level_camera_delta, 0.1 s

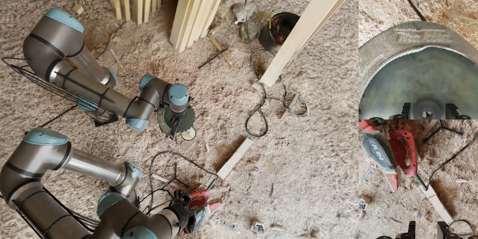R 52 734 -141, 48 87 13, -28 1 96, 30. L -6 947 252, -1 100 0, 43 1 91, 46. Camera 1172, 0 97 23, 100 0 0

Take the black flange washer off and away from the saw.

R500500500500500500499 L500504500500500500501
